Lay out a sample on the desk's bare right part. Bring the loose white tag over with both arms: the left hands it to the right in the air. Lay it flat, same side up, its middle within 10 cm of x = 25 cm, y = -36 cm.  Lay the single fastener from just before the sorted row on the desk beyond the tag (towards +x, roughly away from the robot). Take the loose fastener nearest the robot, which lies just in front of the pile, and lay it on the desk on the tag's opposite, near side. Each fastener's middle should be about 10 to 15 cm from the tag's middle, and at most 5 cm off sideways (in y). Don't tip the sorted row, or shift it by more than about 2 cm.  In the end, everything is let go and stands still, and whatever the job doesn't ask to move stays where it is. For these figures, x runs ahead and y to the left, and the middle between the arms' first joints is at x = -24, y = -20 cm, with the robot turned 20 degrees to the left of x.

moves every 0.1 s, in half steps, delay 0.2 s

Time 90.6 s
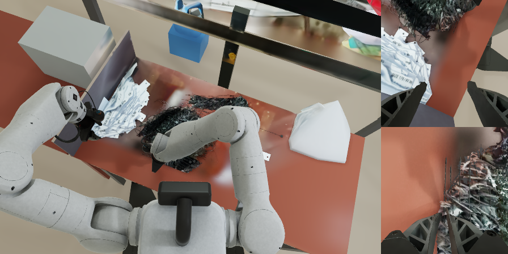C568 R466801330478597508534500594012e534677322 L415749345517598501505500400060e401642277

hold
hold
R500502500500500500495
R500500500500500500495
R500500500500500500495
R500500500500500500495
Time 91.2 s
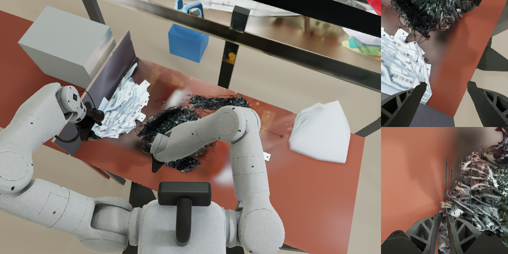C568 R466801330478597508535500594008e535679323 L415749345517598501505500400060e401642277

hold
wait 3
R498494498
R498486496
R498476492
R498472492
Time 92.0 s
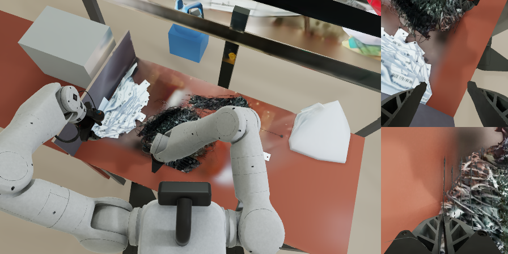C568 R465800329478597508535500594000e535678323 L415749345517598501505500400060e401642277

R495472490
R495472490
R498478492
R498488496
R500496498
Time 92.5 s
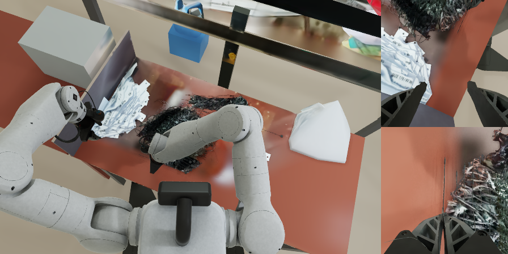C568 R465794327478597508535500594000e536674322 L415749345517598501505500400060e401642277

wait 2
R502498500e504498500
R506496504500498502500e516500501
R515492509498498506500e532502504
R523492511496498508500e550506505
R531492512494496508500e562510506
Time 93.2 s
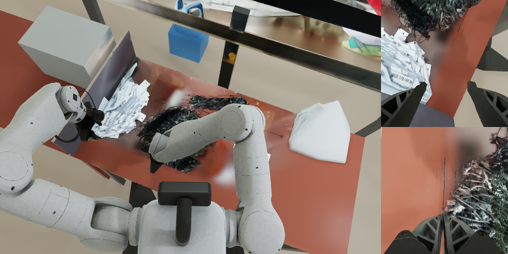C568 R465793328476597508534500594000e539673322 L415749345517598501505500400060e401642277

R539490512494496508500e574514504
R547488513495496510500e586516499
R557490511495494510500e598520492
R567492510495496510500e605524484
R574494506497496510500e611528473
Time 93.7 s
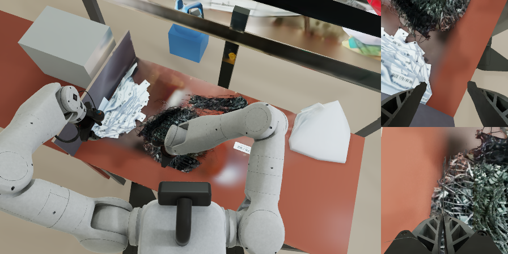C568 R475790332469595505529505595000e557676321 L415749345517598501505500400060e401642277

R582496501497496510500e612530461
R590500495496498508500e613532451
R598504492e611534439
R601506486500500502500e604536428
R603508482e597534416
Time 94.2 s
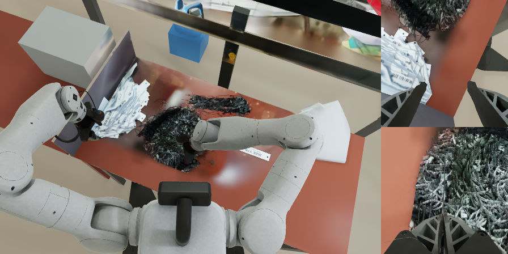C568 R496788334462592502525508596000e584683312 L415749345517598501505500400060e401642277

R605510476500504500500e589532409
R604514472502506496500e578530401
R604514464502506494500e566528398
R600514460500506494500e556524396
R594514460500508492500e544520399
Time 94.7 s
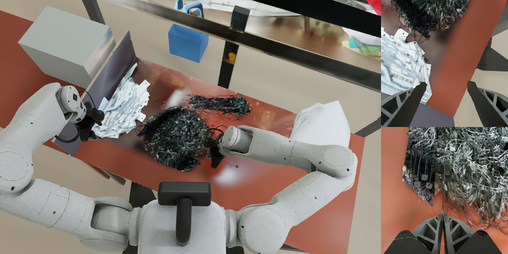C568 R523791330464593506527505596000e607691291 L415749345517598501505500400060e401642277

R588514459499510490500e532516404
R578512457499508490500e525514410
R570510460499508490500e517510419
R560510464500508492500e510506431
R546508469498506494500e507504444
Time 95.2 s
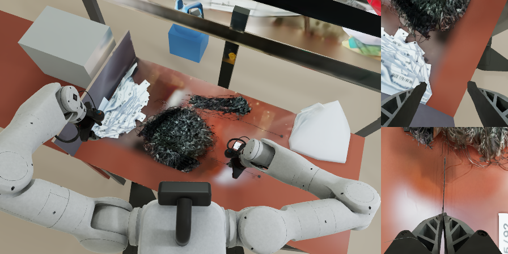C568 R547794321473596509533501594000e616695267 L415749345517598501505500400060e401642277

R533506474498504496500e504504460
R519502485e501502476
R508502492e500500492
hold
hold
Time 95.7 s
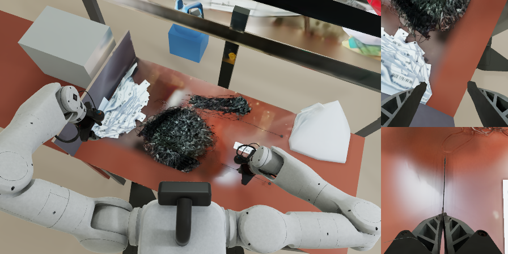C568 R556795316477597509537500593000e618696255 L415749345517598501505500400060e401642277

hold
hold
R500508498
R500516498
R500520498
R500518496
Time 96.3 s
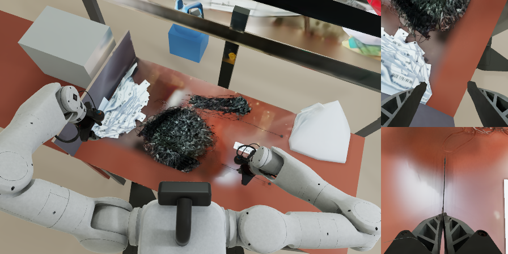C568 R556796316477597510537500593000e618696255 L415749345517598501505500400060e401642277

R500518498
R500512498
R500510498
R500510498
R500508498
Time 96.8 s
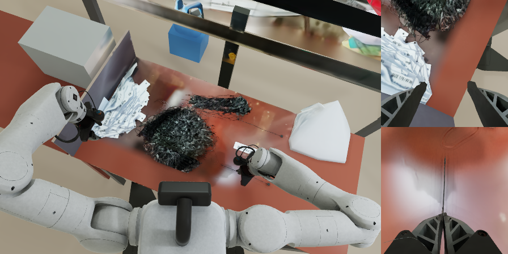C568 R556799316477597509537500593001e618696257 L415749345517598501505500400060e401642277

R500506498
R500504498500502498540
R500502498500502498540
R498502496498500500528
R498502496498500500508
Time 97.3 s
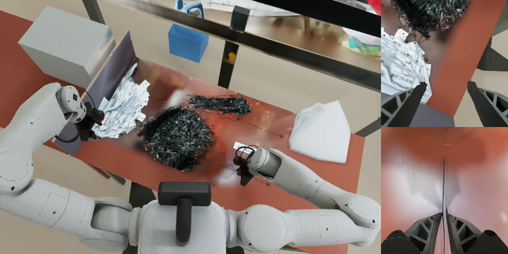C568 R556800316478597510538499593011e617696258 L415749345517598501505500400060e401642277

hold
hold
hold
R500492500
R500486500
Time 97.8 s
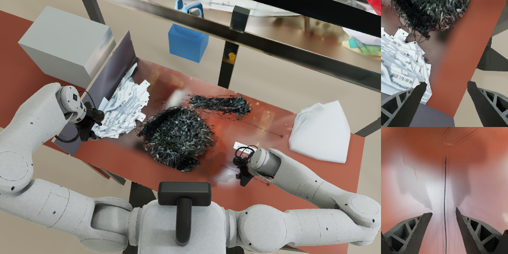C568 R556800316478597509538500593038e617696258 L415749345517598501505500400060e401642277

R500476504
R500470504
R500476506
R500488506
R502496504
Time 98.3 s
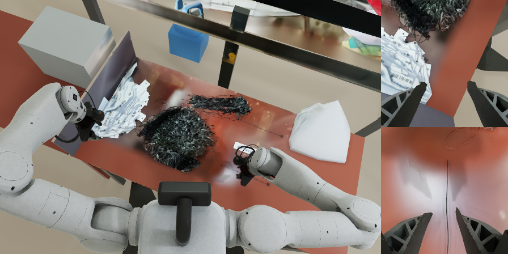C568 R556796315478597508538501593038e618696256 L415749345517598501505500400060e401642277

hold
hold
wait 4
R502494504500500502500e500500494
R511478513502500506500e501498480
R526458527505502510500e500498462
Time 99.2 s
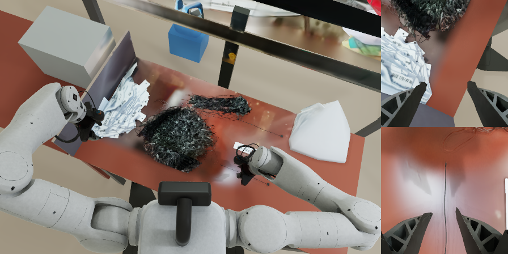C568 R556795315477597509538500593038e618696255 L415749345517598501505500400060e401642277

R544440533505504512500e499496450
R560424532507504512500e496492440
R577416521506502508500e492490436
R586416505e490490436
R584424495502500500500e489490445
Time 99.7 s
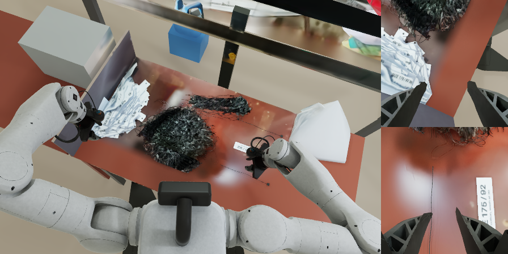C568 R565781321468594512538501593038e617695244 L415749345517598501505500400060e401642277

R569440488e489490457
R545464489e492494472
R520486495e497498488
R506498500
hold
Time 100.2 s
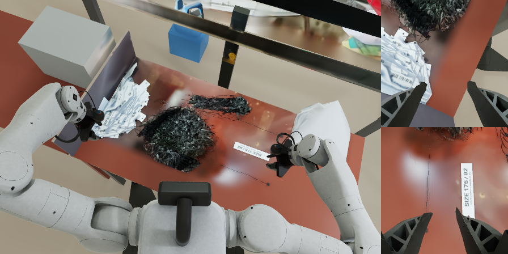C568 R580766319468594513537500593038e615693233 L415749345517598501505500400060e401642277

hold
hold
hold
hold
hold
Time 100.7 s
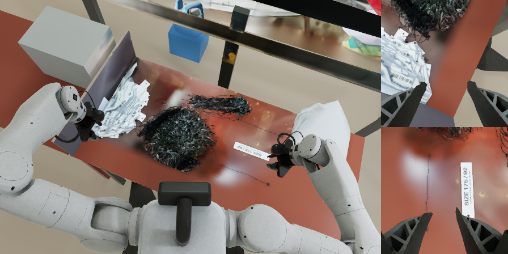C568 R581766319468594513537500593038e615693233 L415749345517598501505500400060e401642277

hold
hold
hold
hold
hold
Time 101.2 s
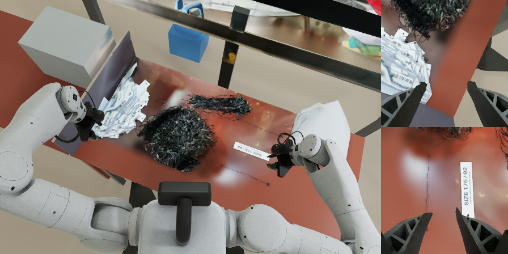C568 R581766319468594513538500593038e615693233 L415749345517598501505500400060e401642277

hold
hold
hold
hold
hold
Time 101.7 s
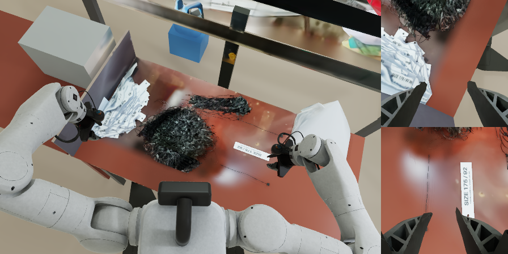C568 R581766319468594513537500593038e615693233 L415749345517598501505500400060e401642277

done
